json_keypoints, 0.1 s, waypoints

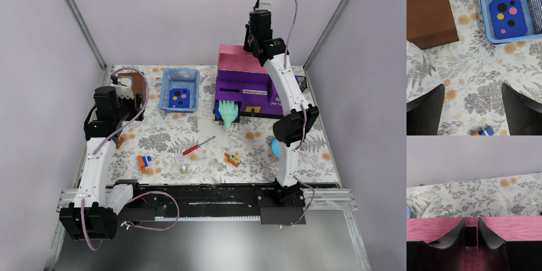R 555 -175 343, 91 -10 -41, -11 -99 0, 12. L 302 290 241, 86 -13 -50, -15 -99 0, 70. Camera -193 41 940, 47 -2 -88, -1 -100 2
{"right": {"points": [446.0, -163.2, 392.1, 556.4, -159.2, 342.5, 553.0, -190.9, 342.6]}, "left": {"points": [199.3, 305.1, 301.0, 295.2, 245.1, 240.9, 308.9, 334.0, 241.2]}}

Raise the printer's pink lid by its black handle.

{"right": {"points": [445.8, -163.4, 391.6, 557.5, -138.0, 340.9, 550.5, -209.6, 340.7]}, "left": {"points": [199.0, 305.1, 300.5, 294.8, 244.5, 240.7, 308.8, 333.3, 240.8]}}
